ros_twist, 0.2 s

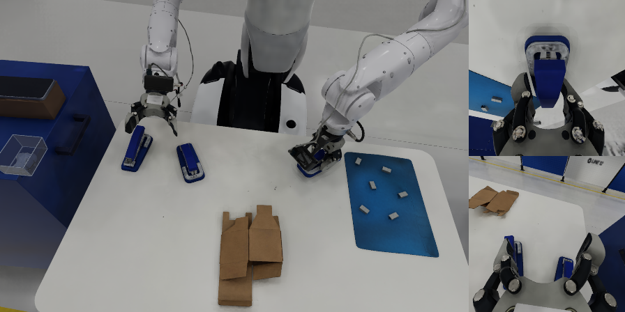R 447 -322 141, 97 8 -23, 13 -98 17, 116. L 404 144 28, 0 0 -100, -82 -57 0, 52. Camera 926 -90 729, -59 -2 -81, -7 100 3

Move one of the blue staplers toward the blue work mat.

right_twist: {linear: {x: 0.000, y: 0.000, z: 0.000}, angular: {x: 0.00, y: 0.00, z: 0.00}}
right_gripper: {position: 0.116}
left_twist: {linear: {x: -0.001, y: 0.004, z: -0.028}, angular: {x: 0.01, y: 0.00, z: 0.18}}
left_gripper: {position: 0.039}
